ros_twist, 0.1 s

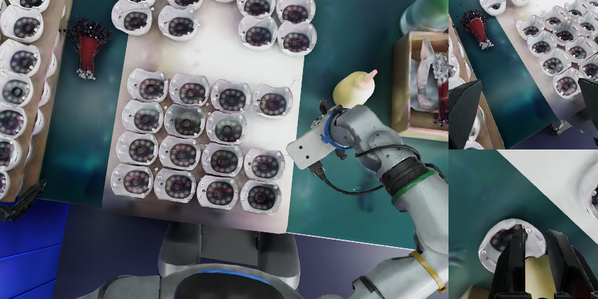R 311 -135 74, 12 13 -99, 72 67 17, 18. L 163 344 225, 72 -39 -58, -46 -89 3, 82. Camera 146 26 853, 14 2 -99, 13 -99 0

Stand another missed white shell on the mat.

right_twist: {linear: {x: -0.043, y: 0.266, z: -0.001}, angular: {x: -0.01, y: -0.01, z: 0.29}}
right_gripper: {position: 0.018}
left_twist: {linear: {x: 0.000, y: 0.000, z: 0.000}, angular: {x: 0.00, y: 0.00, z: 0.00}}
left_gripper: {position: 0.082}
